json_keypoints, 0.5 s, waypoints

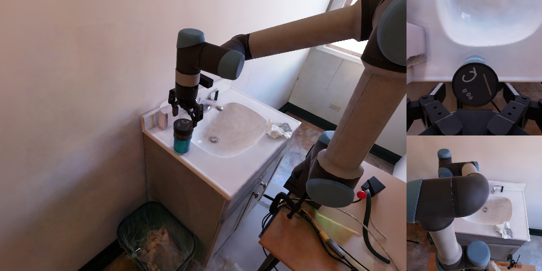R 454 253 144, 0 0 -100, -100 0 0, 85. Camera 28 716 626, 44 -61 -65, -74 -66 12
{"arm": {"points": [453.7, 253.4, 264.2, 506.3, 253.6, 144.3, 401.6, 253.2, 144.0]}}

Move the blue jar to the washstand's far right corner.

{"arm": {"points": [453.6, 253.8, 223.7, 505.1, 253.8, 103.4, 400.5, 253.4, 104.1]}}
